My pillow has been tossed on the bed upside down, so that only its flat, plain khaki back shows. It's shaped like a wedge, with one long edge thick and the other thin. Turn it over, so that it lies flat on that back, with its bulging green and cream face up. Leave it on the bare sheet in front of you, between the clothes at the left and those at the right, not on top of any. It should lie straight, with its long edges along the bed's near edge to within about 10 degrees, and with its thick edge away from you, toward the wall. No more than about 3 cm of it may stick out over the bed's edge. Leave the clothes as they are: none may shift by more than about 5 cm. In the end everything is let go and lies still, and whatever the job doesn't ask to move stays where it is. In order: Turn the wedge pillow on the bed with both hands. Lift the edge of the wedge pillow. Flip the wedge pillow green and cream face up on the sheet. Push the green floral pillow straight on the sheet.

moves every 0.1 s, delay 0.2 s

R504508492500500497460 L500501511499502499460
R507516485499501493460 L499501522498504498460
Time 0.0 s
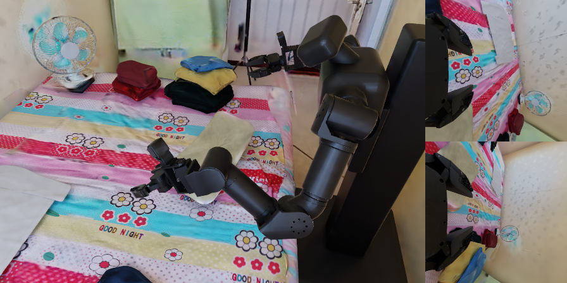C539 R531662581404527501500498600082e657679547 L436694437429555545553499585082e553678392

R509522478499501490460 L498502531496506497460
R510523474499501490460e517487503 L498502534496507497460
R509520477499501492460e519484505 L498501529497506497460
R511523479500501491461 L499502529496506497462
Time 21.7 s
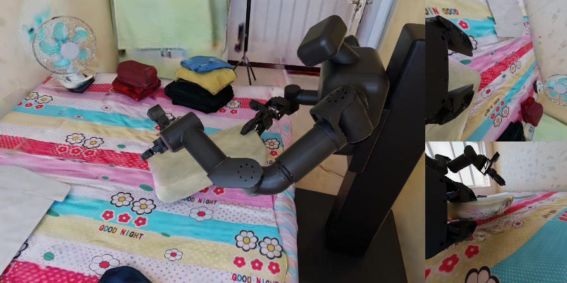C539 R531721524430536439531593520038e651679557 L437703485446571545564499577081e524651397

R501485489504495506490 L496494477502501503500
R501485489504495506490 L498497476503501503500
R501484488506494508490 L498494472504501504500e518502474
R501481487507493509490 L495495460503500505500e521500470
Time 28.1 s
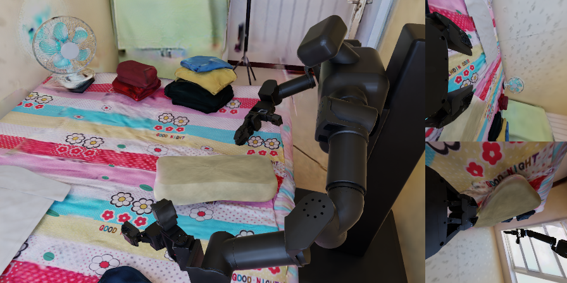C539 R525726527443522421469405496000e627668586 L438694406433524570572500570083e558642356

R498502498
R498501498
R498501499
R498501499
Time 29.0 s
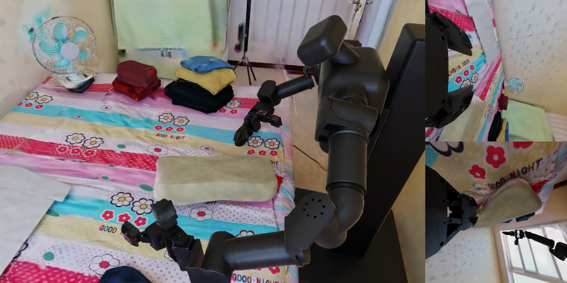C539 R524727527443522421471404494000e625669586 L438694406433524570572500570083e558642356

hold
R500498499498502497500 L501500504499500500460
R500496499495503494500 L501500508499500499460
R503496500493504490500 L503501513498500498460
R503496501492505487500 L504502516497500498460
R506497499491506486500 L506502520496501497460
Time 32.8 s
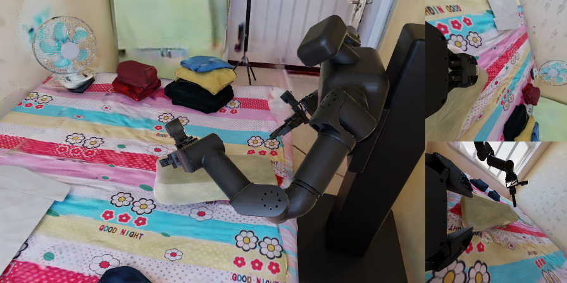C539 R561714517424531443483575564083e647634598 L452707477451567556575500566000e536657381

R511505494486508489500 L504508520497500498500
R509506495486508489500 L504511519497501497500
R508505495486508489500 L503510519497501497500
R507506495486508490500 L503511517496500497500
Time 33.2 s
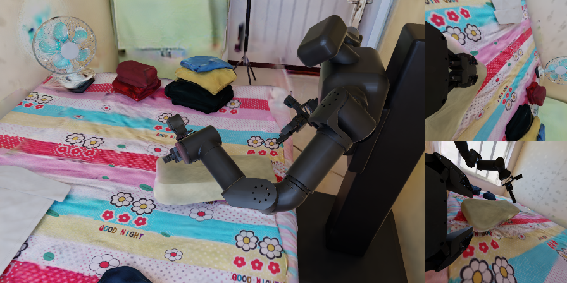C539 R565716515422532446503588547083e650634596 L454711485454571553575500566000e532659389

R506506495487507491500e513505491 L503510516497500497500
R503504497492504494500 L502506511
R501505499491505494500 L500506508498500499500
R500507498489507493500 L500507507497500499500
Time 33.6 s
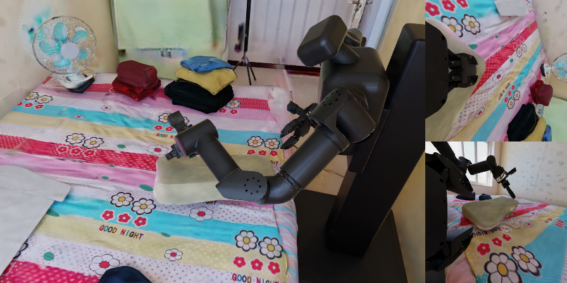C539 R568718513421533448519593530083e654636594 L455714492457575551576500565000e530661397

R501506499492505495500 L501505506
R500505499493504495500
R500506499493505495500 L498501498
R500506499492505495500 L498500498
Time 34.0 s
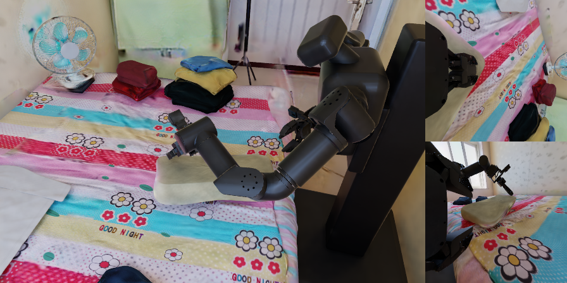C539 R568720513420533450530594514083e657638591 L456716496458576549576500565000e528661401

R500506499494503496500 L499500498
R498506500495503497500
R499506500494504496500
R500505499495503496500
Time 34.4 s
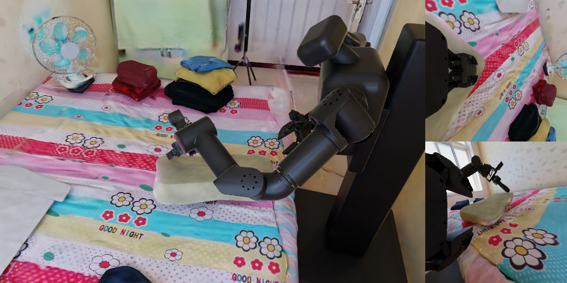C539 R568722512419534451537593503083e658639590 L456716495458576549576500565000e528661401

R500503500
hold
hold
hold
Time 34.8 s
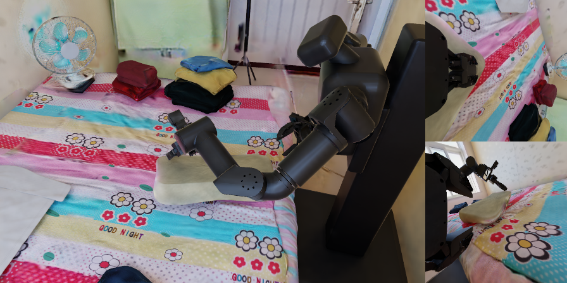C539 R567724512419534452541591496083e659641588 L456716495458576549576500565000e528661401

hold
R497502500 L497506501
R493503499 L495511502
R489504497 L497517503
R486505496 L498520503
R484505496 L501522502
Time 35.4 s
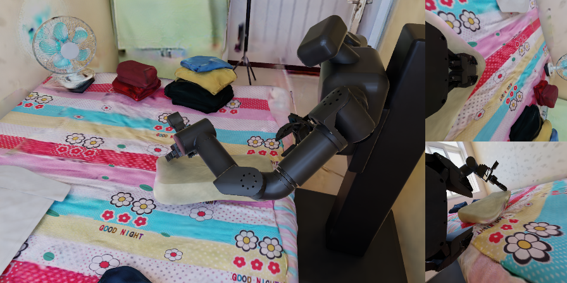C539 R566725511419534452541591496083e659643588 L454719495458576548576501565000e528661402

R484505496 L502521501
R485505495 L504521499
R485505494500499500500 L505522497
R484503492 L506520496498499498500
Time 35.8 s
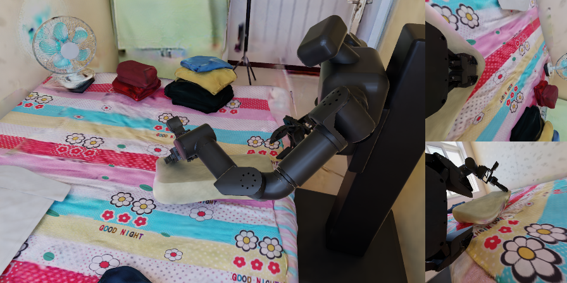C539 R560727510419534453541591496083e660648585 L453724497457575550576501565000e529662403

R483501492 L507517496498499497500
R479499488 L507513496
R474499485 L506510497
R473498484 L506510497
